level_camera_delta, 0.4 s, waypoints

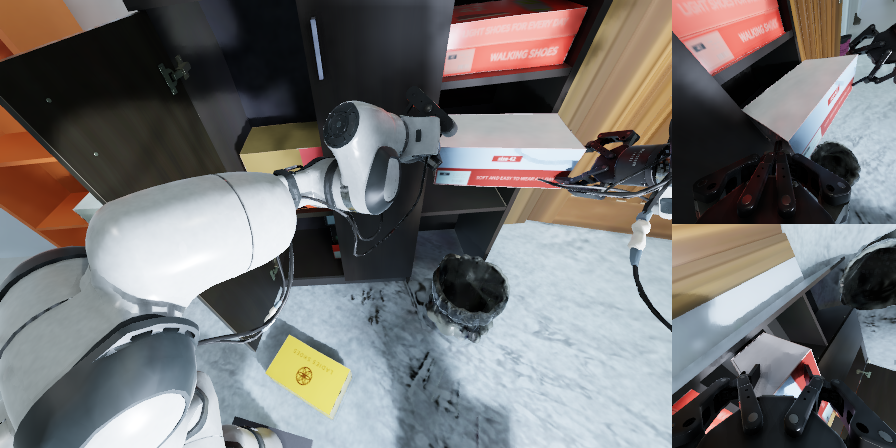R 489 436 534, -30 52 80, -51 62 -59, 73. L 191 399 585, 60 56 57, 49 31 -82, 0. Camera 1218, -9 73 68, 99 12 0

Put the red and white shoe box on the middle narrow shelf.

R475490545500485502501 L534493502503495498499
